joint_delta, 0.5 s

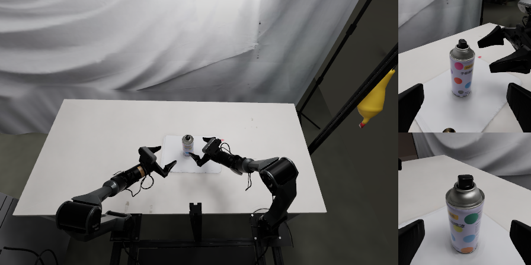R joints 31 100 -35 -26 -44 12, 333 -14 133, 59 74 -33, 78 -63 -1, 99. L joints -11 75 -16 53 -43 -31, 270 132 170, 67 -67 -33, -71 -71 0, 99. Camera -172 -18 1039, 54 0 -84, -1 -100 -1

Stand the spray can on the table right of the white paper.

R543627369552512474501 L500500500500500500501
